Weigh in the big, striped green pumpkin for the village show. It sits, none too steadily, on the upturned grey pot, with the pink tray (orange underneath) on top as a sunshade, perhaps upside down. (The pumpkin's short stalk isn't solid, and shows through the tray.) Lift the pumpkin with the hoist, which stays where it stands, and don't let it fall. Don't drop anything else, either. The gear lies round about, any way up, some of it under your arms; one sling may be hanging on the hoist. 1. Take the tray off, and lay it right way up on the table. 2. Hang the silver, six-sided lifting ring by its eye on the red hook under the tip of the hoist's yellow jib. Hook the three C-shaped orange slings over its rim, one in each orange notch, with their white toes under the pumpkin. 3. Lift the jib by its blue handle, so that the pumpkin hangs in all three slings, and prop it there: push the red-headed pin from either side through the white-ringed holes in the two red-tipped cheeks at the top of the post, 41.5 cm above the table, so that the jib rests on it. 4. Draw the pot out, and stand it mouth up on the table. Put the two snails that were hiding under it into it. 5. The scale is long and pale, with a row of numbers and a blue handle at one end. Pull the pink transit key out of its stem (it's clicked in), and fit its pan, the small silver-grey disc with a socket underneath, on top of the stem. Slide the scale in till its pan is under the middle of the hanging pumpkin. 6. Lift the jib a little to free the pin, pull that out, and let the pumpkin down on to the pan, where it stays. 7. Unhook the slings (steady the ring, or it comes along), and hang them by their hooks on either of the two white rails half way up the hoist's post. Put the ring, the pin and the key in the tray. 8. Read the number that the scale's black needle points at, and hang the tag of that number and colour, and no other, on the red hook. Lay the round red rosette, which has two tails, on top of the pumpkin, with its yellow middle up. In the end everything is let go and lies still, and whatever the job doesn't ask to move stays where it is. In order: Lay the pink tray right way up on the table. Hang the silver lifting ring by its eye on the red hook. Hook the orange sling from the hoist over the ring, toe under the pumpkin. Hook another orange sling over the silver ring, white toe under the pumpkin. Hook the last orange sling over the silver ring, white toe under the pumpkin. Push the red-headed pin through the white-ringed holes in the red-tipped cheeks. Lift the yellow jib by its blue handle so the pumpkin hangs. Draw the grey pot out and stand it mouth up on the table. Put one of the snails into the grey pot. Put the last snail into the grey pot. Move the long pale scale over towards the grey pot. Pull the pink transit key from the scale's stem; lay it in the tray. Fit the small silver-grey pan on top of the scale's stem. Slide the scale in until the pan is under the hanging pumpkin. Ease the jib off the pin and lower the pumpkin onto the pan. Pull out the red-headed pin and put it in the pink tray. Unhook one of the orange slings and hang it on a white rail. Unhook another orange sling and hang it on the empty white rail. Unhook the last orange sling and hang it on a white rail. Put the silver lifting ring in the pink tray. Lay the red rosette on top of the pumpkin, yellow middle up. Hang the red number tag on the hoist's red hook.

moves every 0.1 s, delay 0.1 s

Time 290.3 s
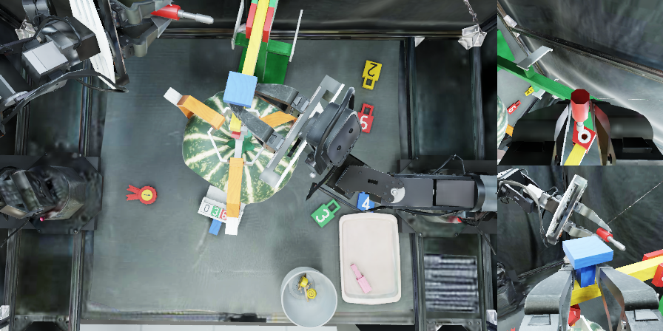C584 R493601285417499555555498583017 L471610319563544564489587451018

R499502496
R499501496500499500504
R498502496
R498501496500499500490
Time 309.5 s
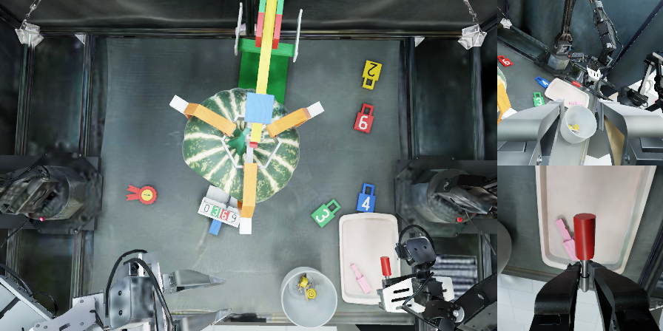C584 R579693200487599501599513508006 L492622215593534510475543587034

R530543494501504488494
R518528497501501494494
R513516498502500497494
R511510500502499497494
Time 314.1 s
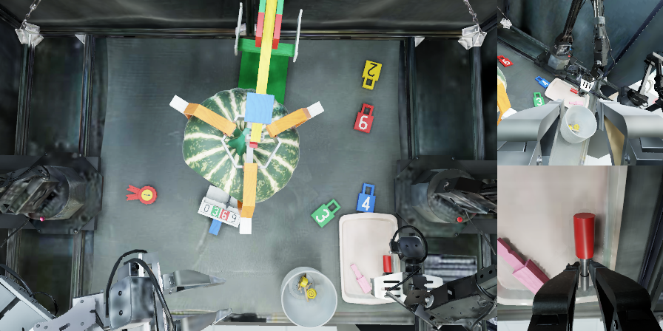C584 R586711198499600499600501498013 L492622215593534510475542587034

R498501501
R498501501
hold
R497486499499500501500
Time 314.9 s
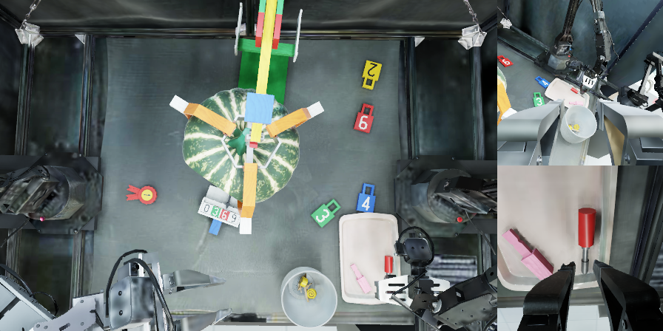C584 R586703198500600500600500498018 L492622215593534510475542587034

R498489500
R498495499
R498496499
R498497499
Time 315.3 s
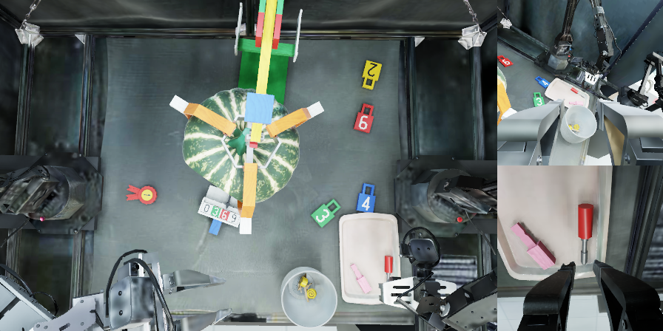C584 R586699198499600499600501498018 L492622215593534510475542587034

R498498499
R498498499
R498498499
R498498499
R498498499
R498498499
R498498499
R498498499
R498498499
R498498499
R485486511495504503500
R472473523490507506500
R462466541486512510509
R459466553484516513509
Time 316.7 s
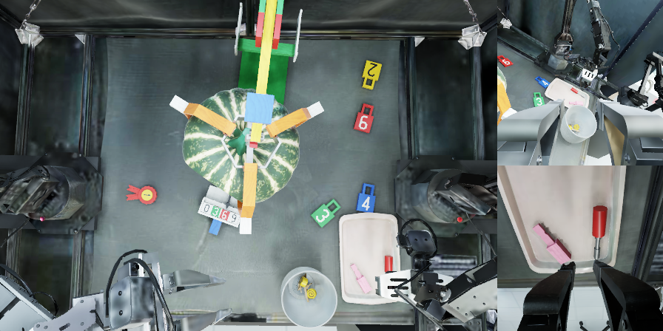C584 R580693203494599491600506493020 L492622215593534510475542587034

R460470564486520517510
R462474570488524520506
R469478574492527521510
R473480577494530522507
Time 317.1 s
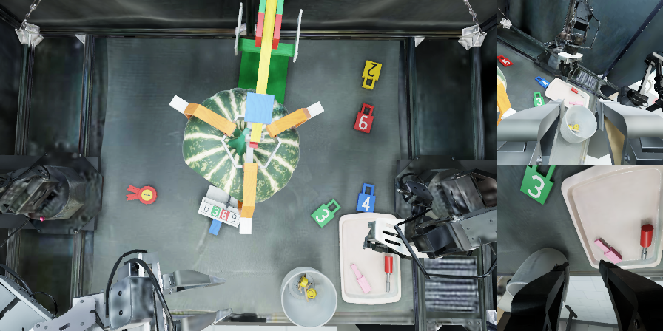C584 R566681226468592479591524467033 L492622215593534510475542587034

R482479578497532522511
R487477578499534522508
R494471576501534523512
R499466574502534524508
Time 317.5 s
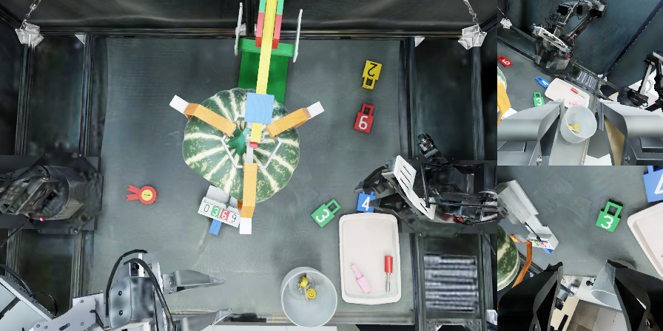C584 R559673253438578495562546437047 L492622215593534510475542587034

R501453569502531526512
R500442565503528527509
R494434560501521528505
R487429554500514529500
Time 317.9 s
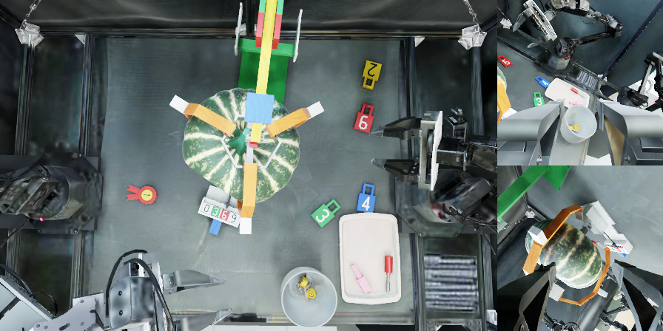C584 R560657278420555525519562424061 L492622215593534510475542587034

R477437557494507528500
R470445560489502527500
R461471565482499523500
R456493567478499519500
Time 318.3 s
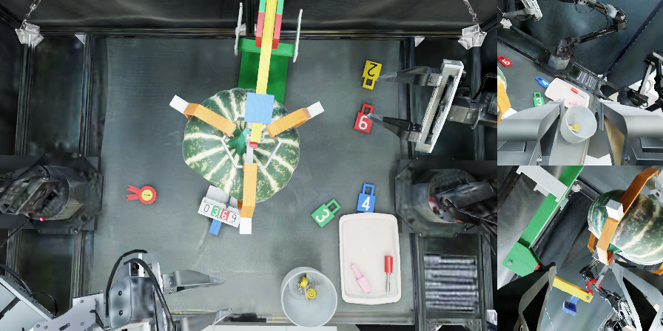C584 R552638297409531529493557418061 L492622215593534510475542587034

R455519559476499513500
R455534548477498508500
R459543535480498504500
R463543527483499502500
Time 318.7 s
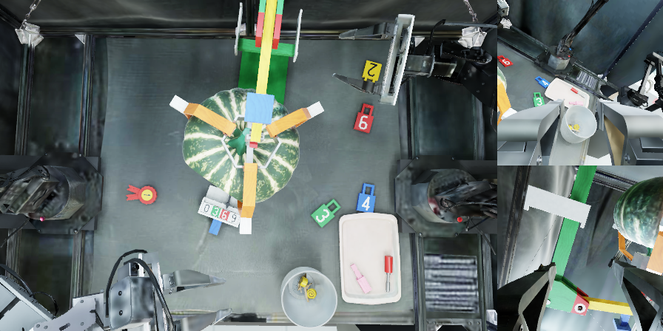C584 R539644315405525521488532406061 L492622215593534510475542587034

R467542519486499501500
R470542515487499500500
R472542511489500499500
R471543508489500498500
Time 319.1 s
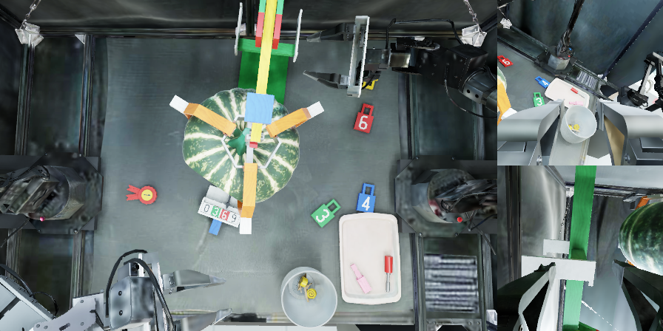C584 R527664323405529514489510401061 L492622215593534510475542587034

R470532505493499499500
R468522503496499500500
R478508503
R488500502
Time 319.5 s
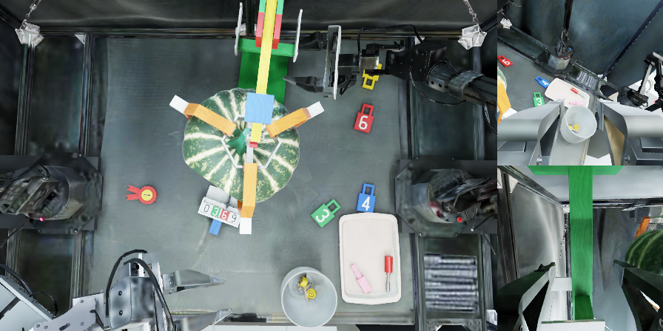C584 R519676325406533510489501401061 L492622215593534510475542587034

R495494502
R497494502
R497493502
R497493502
R497493502
R497494501
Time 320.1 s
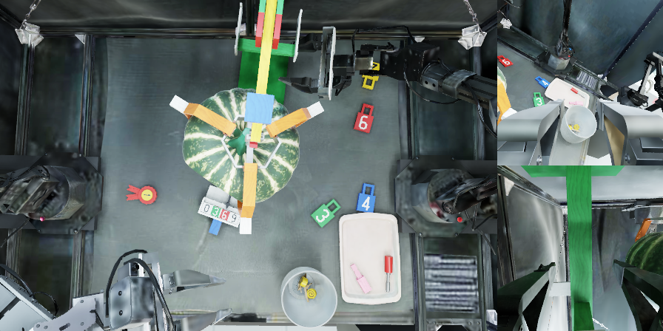C584 R517677325406533510490500401061 L492622215593534510475542587034

R498496501
R499497500
R499498499
R499498499
R499497500
R499497500
R499497500
hold
R499498499
R500498499
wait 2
R492505500501500499500
R484512501500501498500
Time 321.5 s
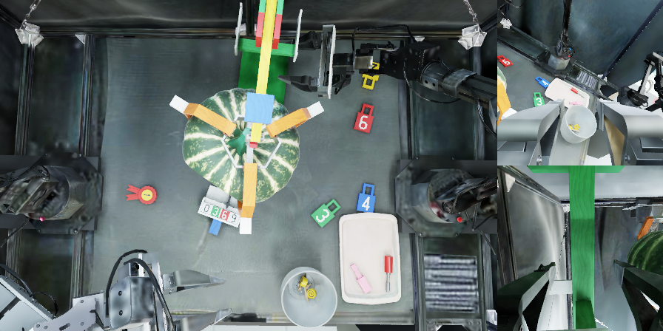C584 R516677326406532511489501401061 L492622215593534510475542587034

R479515501
R479514501
R480511502
R481509502
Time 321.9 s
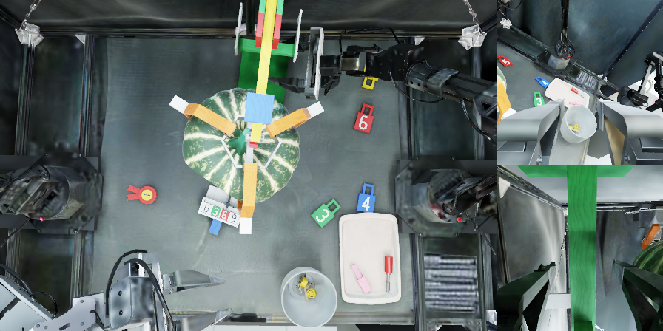C584 R510680326406534511489501401061 L492622215593534510475542587034

R487507501
R494504501500500500460
R499503501500500500460
R500502501500500500470
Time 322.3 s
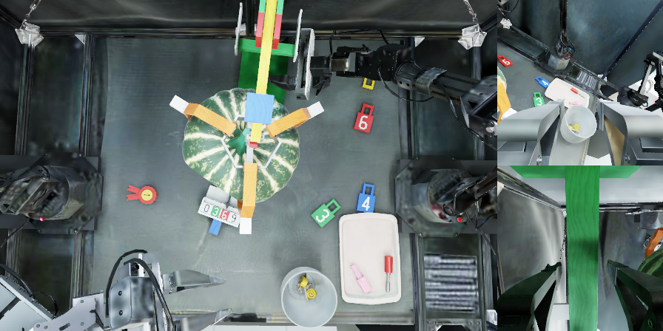C584 R506681326406533512488501401039 L492622215593534510475542587034

R500502499500499499489
R500502499500499499489
R500502499500499499489
R499502500500500500490
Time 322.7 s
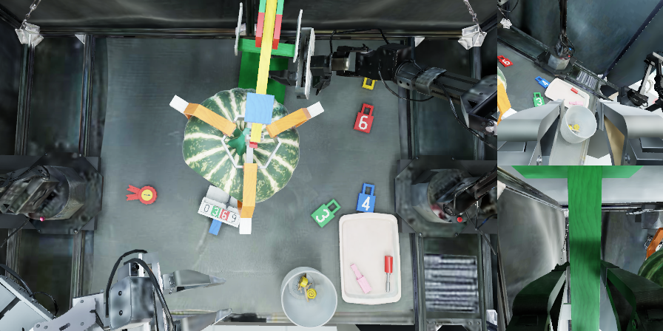C584 R506681327407534512488501401030 L492622215593534510475542587034

R499503501500501499490
R498503502500502499490
R498503503
R497502503500503500490
R498503503500503500490
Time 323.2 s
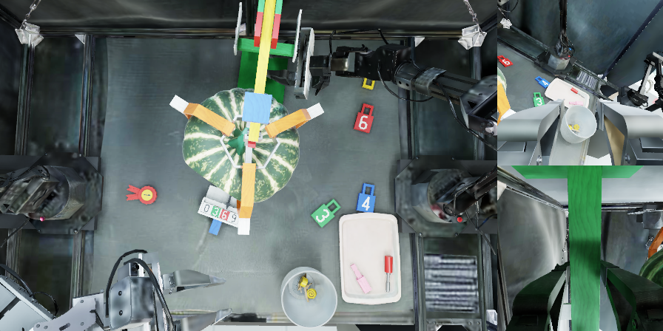C584 R505681327407534512487501401030 L492622215593534510475542587034

R498503503500503499490
R499503504500503499490
R499503504499503499490
R499503504499503499490
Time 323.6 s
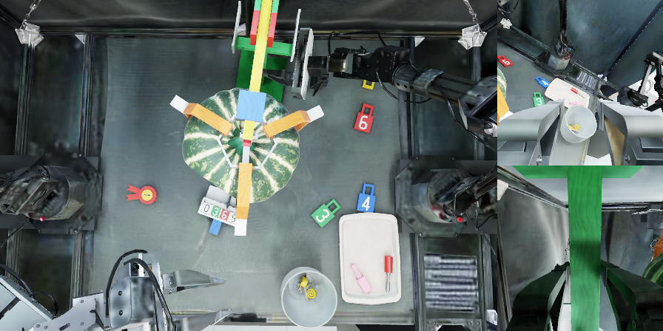C584 R504681328407533515484501401030 L492622215593534510475542587034

R499503505499503500490
R499503505500504500490
R498503505500504500490
R499503505499503499490
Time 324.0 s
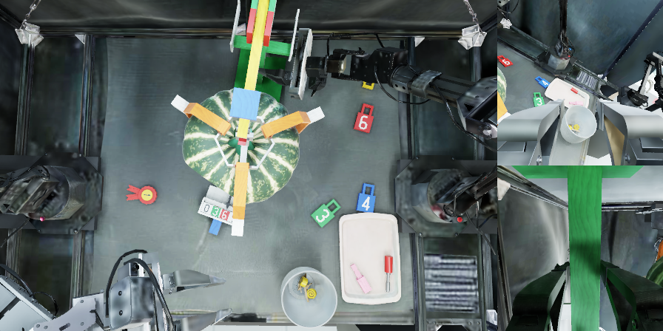C584 R503681328407533518482501402030 L492622215593534510475542587034

R500503504
R501504503
R502501502
R503500499500501500490
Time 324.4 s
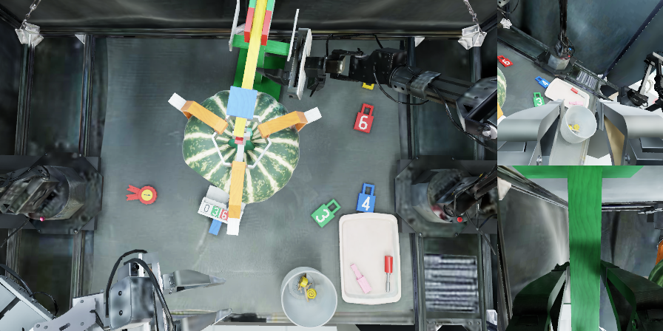C584 R503681328408533519481501402030 L492622215593534510475542587034

R503500499
R502501500
R502504501
R502504501
R502504501
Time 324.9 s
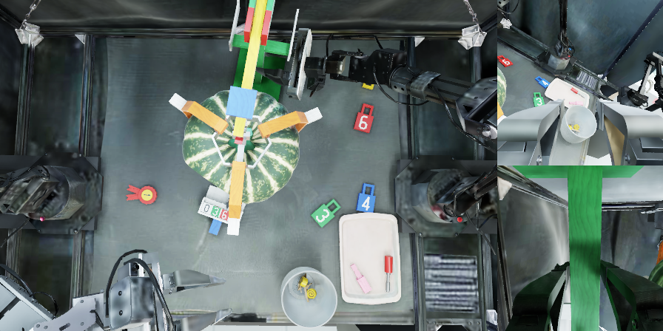C584 R503681328408533519480501402030 L492622215593534510475542587034

R502504501
R502504501
R502503501
R502504501
R502504501
R503503502
R502505501
R502504501
R502504501
R502505501
R502503501
R502505501
R502504501
R502504501499501499533
R502504501499501499533
R502504500499501499523
R502504500499500499505
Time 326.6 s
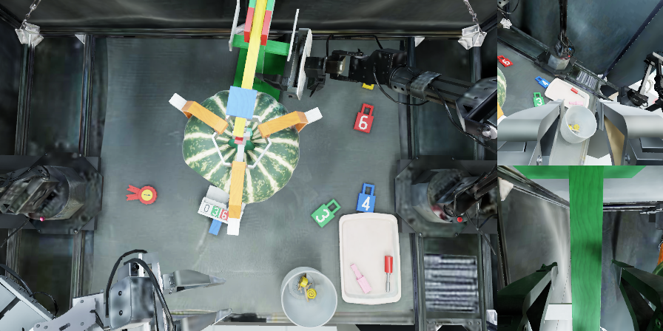C584 R503682329408533520480501402057 L492622215593534510475542587034

R502504499
R502503500
R502503501
R512499498
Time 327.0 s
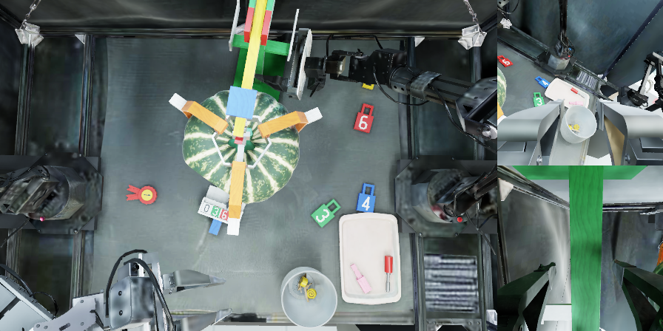C584 R503682329408534519480502402061 L492622215593534510475542587034

R522496496
R528493495
R527491496
R523492496500500501500
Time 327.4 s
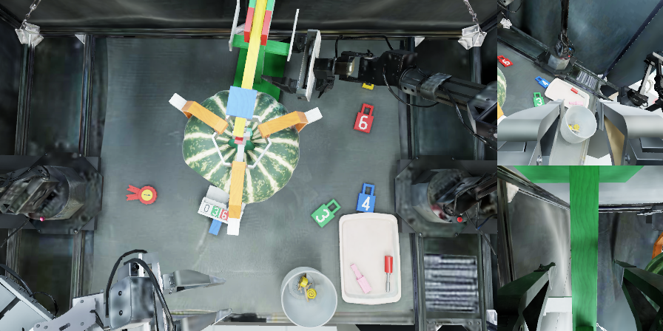C584 R508681327408534519480502402061 L492622215593534510475542587034

R517496497
R514497497
R513497497
R513497497
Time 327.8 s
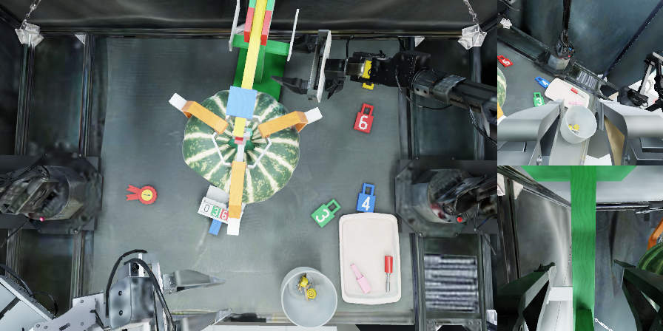C584 R514679326408534519481502402061 L492622215593534510475542587034

R513498498
R512497497
R512497498
R510498498
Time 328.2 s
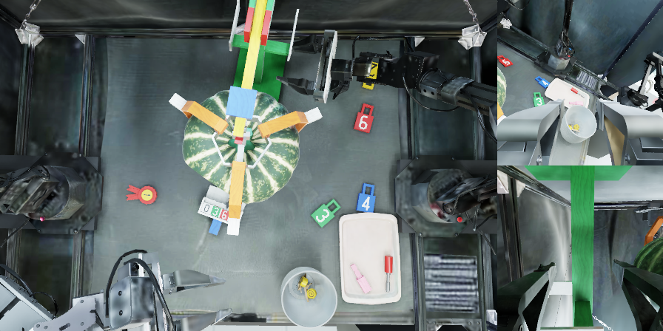C584 R517678326408534519481502402061 L492622215593534510475542587034

R508499498
R505500498
R504501499
R504501500
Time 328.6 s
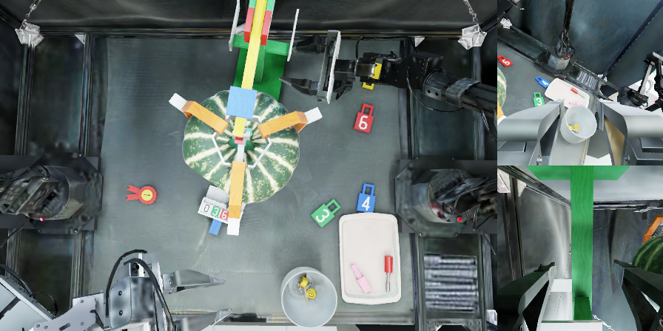C584 R518678325408533519481502402061 L492622215593534510475542587034

R504501499
R504501499
R504501500
R504501499
R504501500
R504501500
R503500500
R504501500
R504501500
R504501499
R518501494503496501500
R533500489506492502500
R547492478508485505493
R554485466508478506493
R558475457504471507489
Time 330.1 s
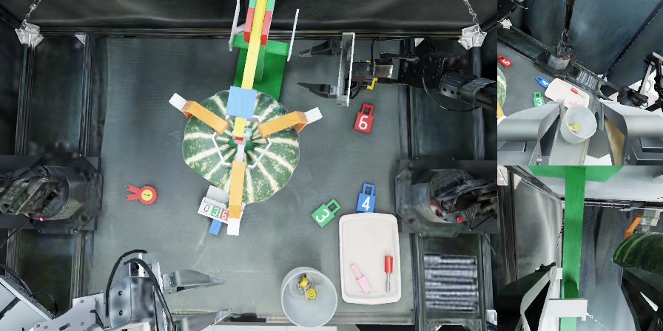C584 R529676320405529509494509401057 L492622215593534510475542587034

R560468455499467507492
R539462452492469504500
R517456451487472501500
R494471458490481500500
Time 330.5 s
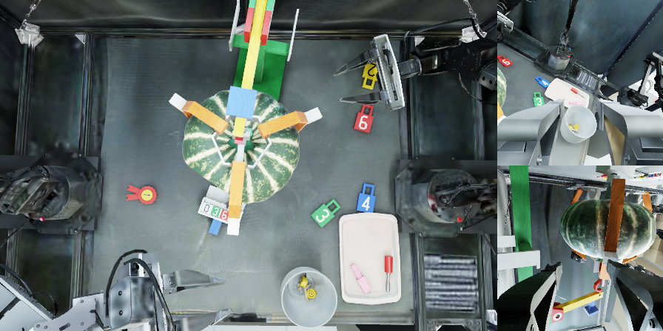C584 R546664305406520474528507404048 L492622215593534510475542587034

R482488467494489499500
R486498482497495499500
R493500492
hold
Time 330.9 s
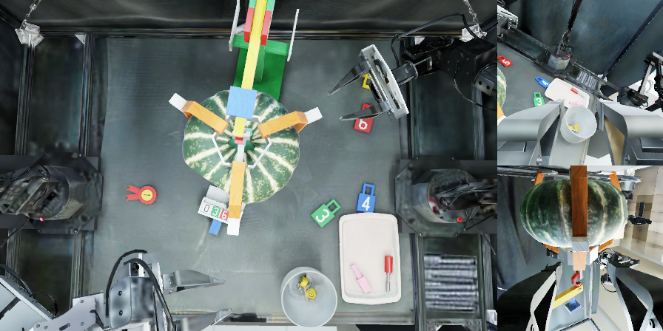C584 R541658295411519459542501409048 L492622215593534510475542587034

hold
hold
hold
hold
hold
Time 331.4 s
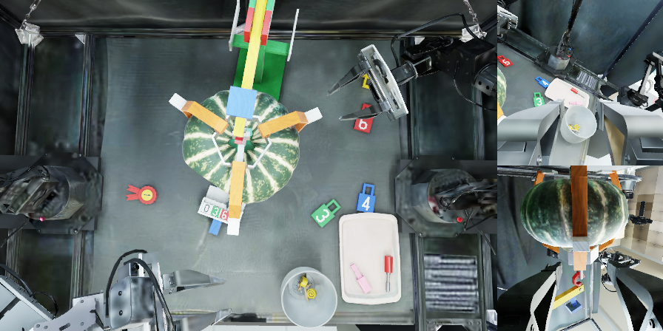C584 R541658295411519459542501409048 L492622215593534510475542587034

hold
hold
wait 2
R493503498
R487505497
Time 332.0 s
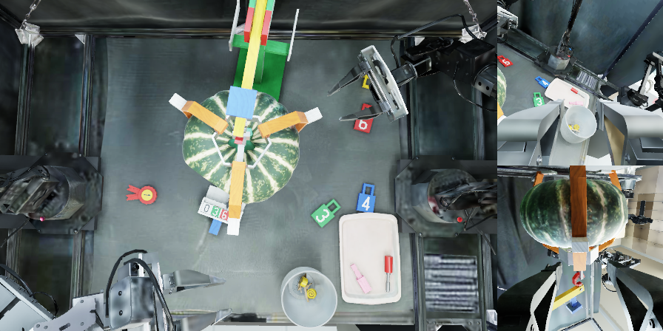C584 R541658295411519459541500409048 L492622215593534510475542587034

R482506493
R480507492
R480507492
R481506492
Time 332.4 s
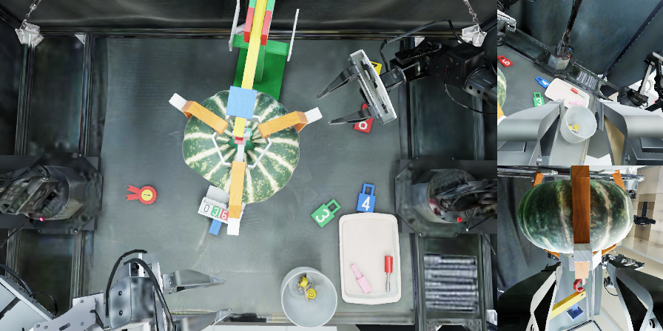C584 R536659293411519460541500409048 L492622215593534510475542587034

R485506493
R488505495
R493505498500501500462
R497504500500501500462
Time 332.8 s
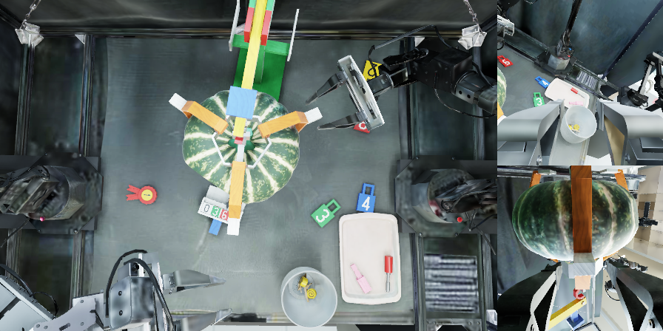C584 R530660290410519460541500409041 L492622215593534510475542587034

R499503500500500500476
R500503500500500500489
R500503500500500500489
R500503500500500499489
R499496501501500500490
R499489502
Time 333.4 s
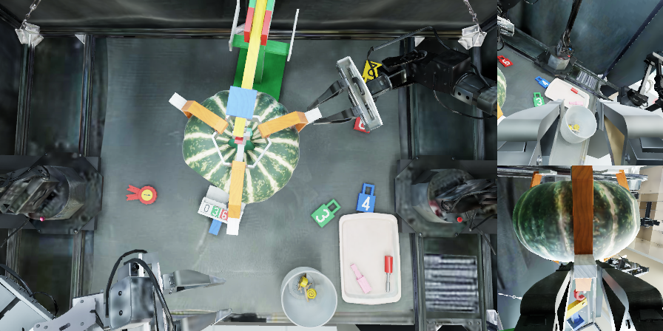C584 R530661290410519460540500408022 L492622215593534510475542587034

R499486502
R499485502
R499486502503499502490
R499486502503499502490
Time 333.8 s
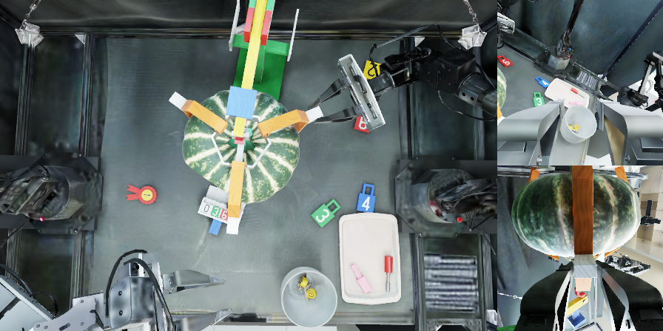C584 R530658290410519460540499408022 L492622215593534510475542587034

R499491500501499501490
R499496500
hold
R499498501
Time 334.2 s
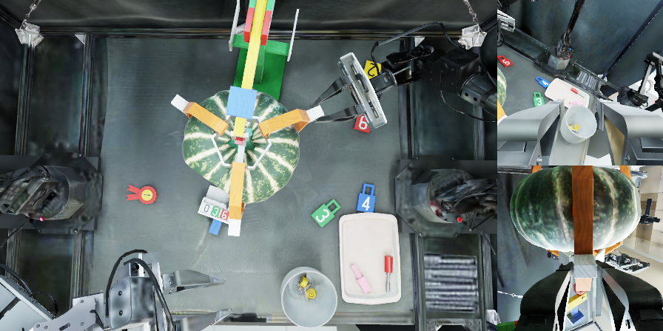C584 R530656290410519460541500409022 L492622215593534510475542587034

R499498501
hold
R499498501
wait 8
R504497502
R508493506500501500490
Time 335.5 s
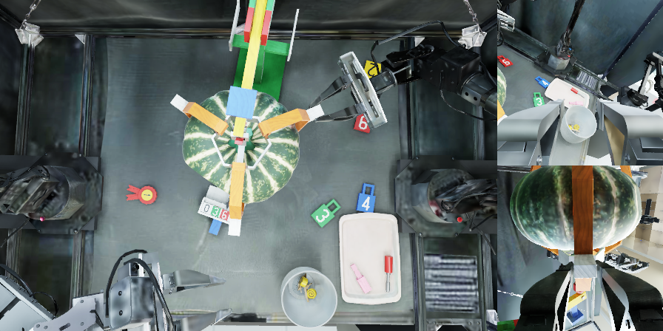C584 R530655290410519460541501409022 L492622215593534510475542587034

R511492508
R513491509
R510494506
R509496505
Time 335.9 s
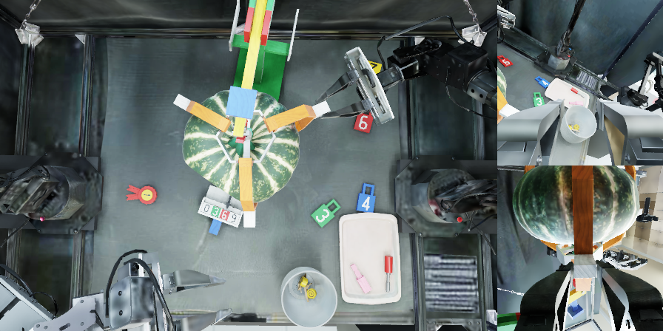C584 R533654292410519460541501409022 L492622215593534510475542587034

R509497505
R509497506
R509497506
R506498503
